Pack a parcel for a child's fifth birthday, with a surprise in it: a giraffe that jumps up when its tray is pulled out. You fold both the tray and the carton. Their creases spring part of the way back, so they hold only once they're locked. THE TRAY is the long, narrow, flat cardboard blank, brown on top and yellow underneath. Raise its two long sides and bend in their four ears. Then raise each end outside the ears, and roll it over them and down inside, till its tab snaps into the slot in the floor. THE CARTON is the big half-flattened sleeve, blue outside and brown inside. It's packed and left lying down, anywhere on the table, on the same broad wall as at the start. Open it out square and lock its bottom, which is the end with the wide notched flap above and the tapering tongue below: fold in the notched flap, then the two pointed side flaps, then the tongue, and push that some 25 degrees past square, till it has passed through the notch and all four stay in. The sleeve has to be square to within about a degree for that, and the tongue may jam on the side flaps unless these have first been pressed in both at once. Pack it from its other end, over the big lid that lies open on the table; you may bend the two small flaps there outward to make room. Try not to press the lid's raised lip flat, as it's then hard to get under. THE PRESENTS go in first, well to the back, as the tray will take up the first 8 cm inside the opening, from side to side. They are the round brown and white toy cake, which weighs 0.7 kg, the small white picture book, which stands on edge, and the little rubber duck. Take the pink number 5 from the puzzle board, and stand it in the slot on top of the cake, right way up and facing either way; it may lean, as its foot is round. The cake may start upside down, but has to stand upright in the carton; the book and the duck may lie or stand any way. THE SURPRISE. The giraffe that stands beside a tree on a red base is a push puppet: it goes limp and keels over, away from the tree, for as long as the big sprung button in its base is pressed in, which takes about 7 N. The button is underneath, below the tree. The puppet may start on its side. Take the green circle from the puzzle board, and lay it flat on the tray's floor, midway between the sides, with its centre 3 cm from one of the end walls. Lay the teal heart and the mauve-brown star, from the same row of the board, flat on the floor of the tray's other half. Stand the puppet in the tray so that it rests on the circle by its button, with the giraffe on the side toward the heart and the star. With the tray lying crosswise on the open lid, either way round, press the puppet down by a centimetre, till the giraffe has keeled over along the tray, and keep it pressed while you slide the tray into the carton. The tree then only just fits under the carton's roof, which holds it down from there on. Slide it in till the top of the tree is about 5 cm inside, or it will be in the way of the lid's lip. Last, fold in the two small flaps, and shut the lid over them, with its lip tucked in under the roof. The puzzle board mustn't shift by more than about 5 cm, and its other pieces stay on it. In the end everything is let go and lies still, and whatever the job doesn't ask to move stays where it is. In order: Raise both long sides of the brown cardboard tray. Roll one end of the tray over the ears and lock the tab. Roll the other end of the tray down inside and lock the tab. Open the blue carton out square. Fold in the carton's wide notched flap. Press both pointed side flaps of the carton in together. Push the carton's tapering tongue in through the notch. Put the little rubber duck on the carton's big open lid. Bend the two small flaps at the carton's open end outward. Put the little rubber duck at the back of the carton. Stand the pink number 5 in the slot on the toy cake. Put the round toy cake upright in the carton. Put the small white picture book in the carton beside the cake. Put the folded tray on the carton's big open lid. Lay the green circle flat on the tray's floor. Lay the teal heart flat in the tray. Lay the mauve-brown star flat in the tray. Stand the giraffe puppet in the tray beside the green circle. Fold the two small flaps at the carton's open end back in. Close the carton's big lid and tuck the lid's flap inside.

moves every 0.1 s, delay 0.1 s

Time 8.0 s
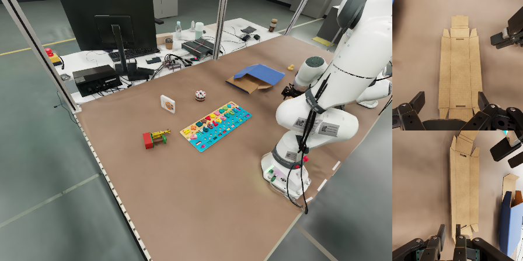C548 R698678477444571544444429543022e767538517 L660671470527591533579499438088e624527384

hold
hold
hold
hold
R498503501 L508509507501500501484
R495507503 L515518512501500501484
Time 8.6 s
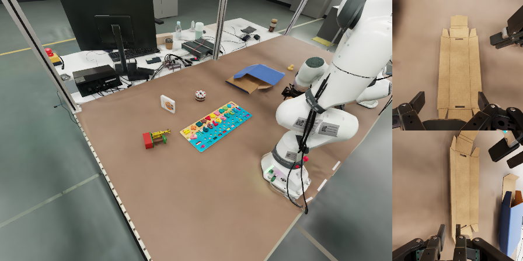C548 R697678477444571544444429543022e767538518 L660671470526591533579499438087e625528386

R493510503 L520525517500500500469
R492510502 L519523518500500500479
R493508501 L517519517501499500467
R494508502 L518520515501499500472
R494508502 L516519513500500500472
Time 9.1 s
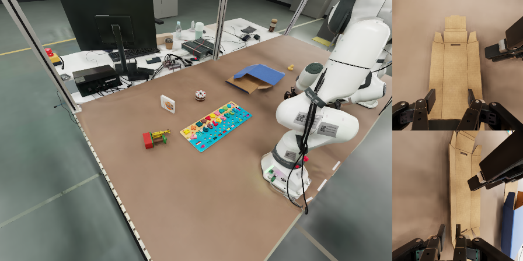C548 R694682479444571544444429543022e763541518 L671683478526591533579500439048e632537402

R494507502 L510516513500500500480
R495505501 L504510507500500500490
R496505501 L503507503
R497505501 L501505500
R497504501 L499506502
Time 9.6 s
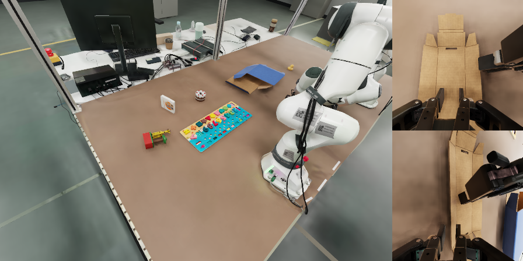C548 R692684481444571544444429543022e761543518 L674689480526591533579500439028e638542407

R495504502 L499505502
R493504504 L499505501
R492504505 L499505501
R492503505 L499505501
R492501505 L499505501
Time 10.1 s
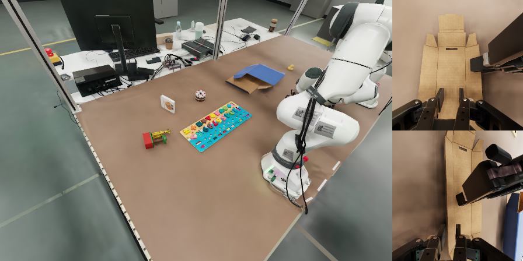C548 R689686483444571544444429543022e759544519 L674689481526591533579500439028e639542406

R492501505 L499505501
R492501505 L499505501
R492500505 L499505500
R494501503 L500505500
R497501501500499500494 L500505500
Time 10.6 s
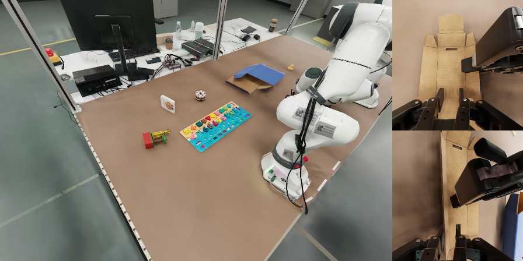C548 R686686485444571544444429543022e759544520 L674689481526591534579500439028e639542406

R499502499500499500494 L500505500
R500503499500500500490 L500505500
R500502500500501500495 L499505500
R500503499500501500485 L500505500
R500502499500501501489 L500505500
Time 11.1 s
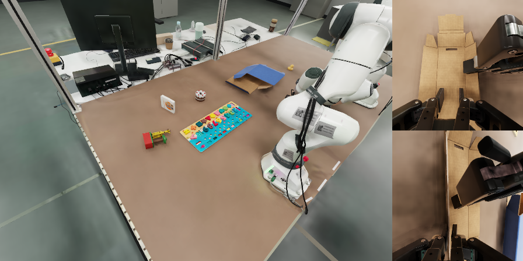C548 R687687485444571543443430543009e758545521 L674689481526591534579500439028e639542406

R500503499501500501491 L500505499
R500501498 L499505499
R500501498 L499505499
R499501499 L499505499
R499501499 L500505499
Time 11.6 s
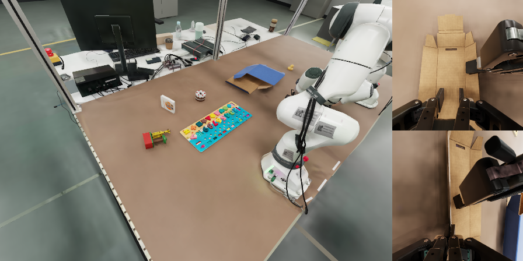C548 R687687485444570543444429543003e758545520 L674689481526591534579500439028e639542406

R499501499 L499505499
R499501499 L499505499
R499501499 L499505499
R499501499 L499505499
R499501499 L500505499
R499501499 L499505499
R499501499 L499505499
R499501499 L499505499
R499501499 L499505499
R499501499 L500505499
R499501499 L494494494
R499501499 L489482490
L483474490500501499500
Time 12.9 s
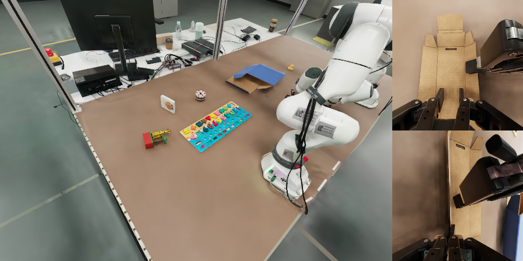C548 R686687484444570543444429543003e758545521 L672687479525591533579500439028e637540405

R502501500 L482473495502501498500
R499500507495502493496 L478488503504503496518
R496499513489503487496 L477495512506506494518
R493498519486504483496 L474496520508506492529
R493498521488504485496 L472496519507506492521
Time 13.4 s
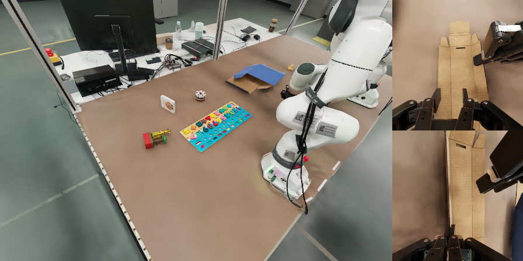C548 R684687489456582536437443553004e759544526 L660680483534586538575500434048e628534399

R496497513489504486496 L474497515507507492526
R496497514488504486496 L474496516507507493517
R494497518487504485496 L473497517507506493528
R493497516487503486496 L475496516506506493522
R496498506493502491496 L485498509504504495514
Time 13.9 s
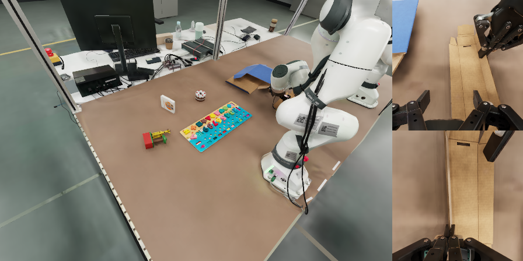C548 R681687496478596520431470566003e760543539 L648678491547577544568500427078e622534401

R497498506492502492496 L495500502501502498505
R497498510490503489496 L504500498
R493497516486503487496 L503500499
R493499515489502489496
R498498506492502491496
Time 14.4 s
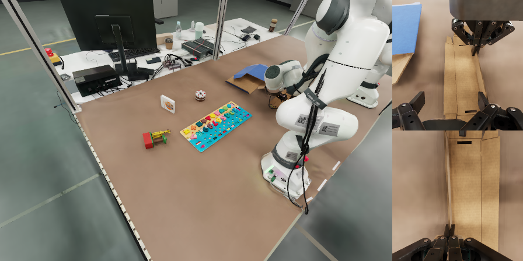C548 R678687502496600502431496573003e758547551 L646678492551574544566500425088e620534402

R501498503496501495496
R499498505496501496496
R500498505495501496496
R498498505494501494496
R497498507494501494496
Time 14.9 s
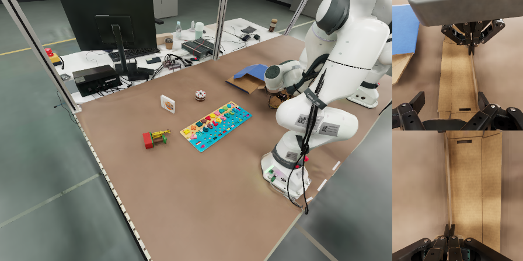C548 R677687505507599492434511574003e757552558 L646678492551574544566500425088e620534402

R498498506495501494496
R499498503497500497496
R500498501
R501498499
R501498500
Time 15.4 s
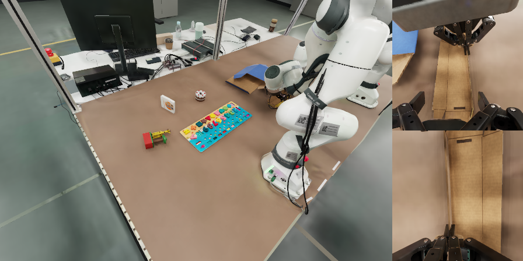C548 R676687506512598487435517574004e756555562 L646678492551574544566500425088e620534402

R501498500
R501498500
R501498500
hold
hold
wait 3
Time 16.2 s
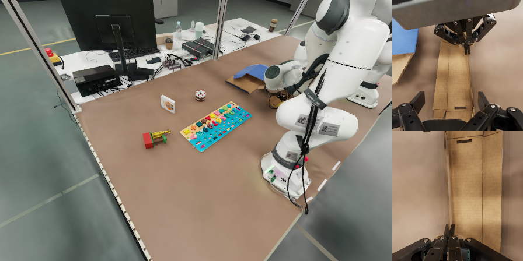C548 R676686506511599487435517574004e756555562 L646678492551574544566500425088e620535403

L504504503
L508509507500498500500
L511514511
L512515511500498501500
L507513508
L504513505
L502514502
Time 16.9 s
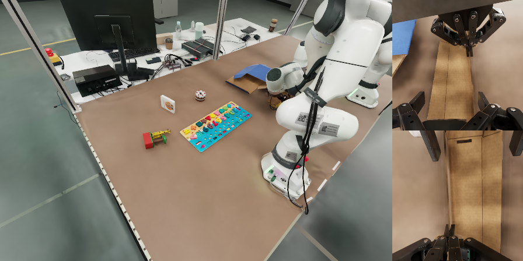C548 R676686506511599487435517574003e756555562 L650685496550574545568499426088e623539409

L502515502
L500514502
L500514502
L500508501e510505503
L501503499e510501499
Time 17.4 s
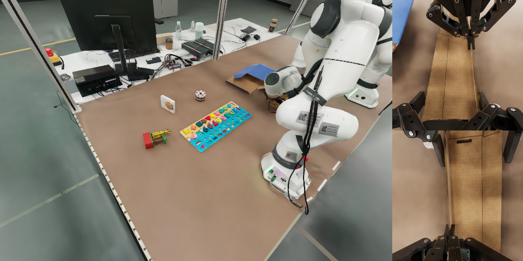C548 R676686506511599487435517574003e756555562 L650691497550574545568499426088e625542412

L502499498500499501493
L501499497500499501493
L499497497501499500489
L501496496500500500493
L502496495500500500489
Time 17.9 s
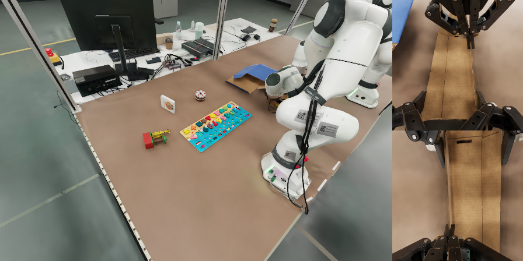C548 R676686506511599487435517574003e756554562 L650690496549574546568500427081e627541411

R500503500 L502495494500500500489
R500504500 L503495493500500500479
R500505500 L503494493499500500481e505495491
R501506500 L503496494499500500485e506496493
R500503500 L502496498
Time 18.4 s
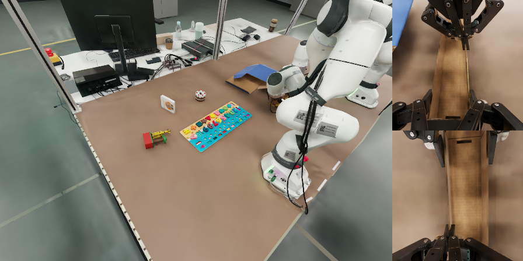C548 R677686506512598487435518574004e757554562 L652687494549575545568500427059e627540409

L501498498
hold
hold
hold
hold
hold
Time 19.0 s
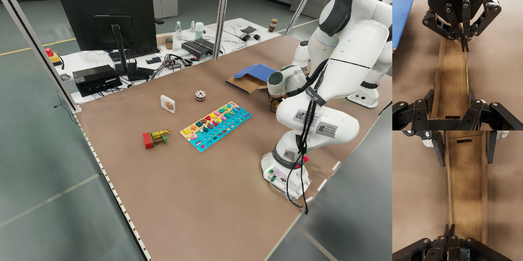C548 R677686506512598487435518574003e756555562 L652687493549574545568500427059e628539408

hold
hold
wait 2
R499498500500501500514
R499497500500500500512
R500489503500500500511
